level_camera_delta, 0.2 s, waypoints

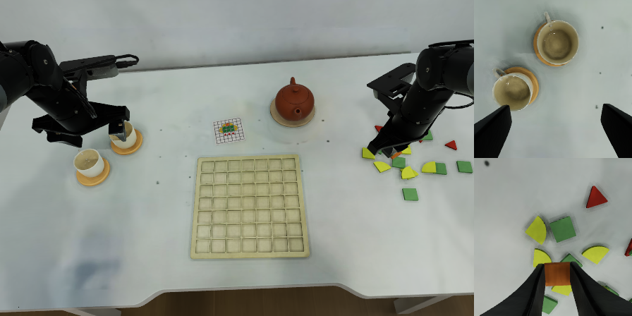R 271 579 378, -1 100 5, 86 -2 52, 24. L -300 510 383, 2 99 17, 100 -3 9, 83. Camera 630, -6 84 53, 100 7 0

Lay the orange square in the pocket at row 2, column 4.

R422496491508468502488 L500500500500500500501
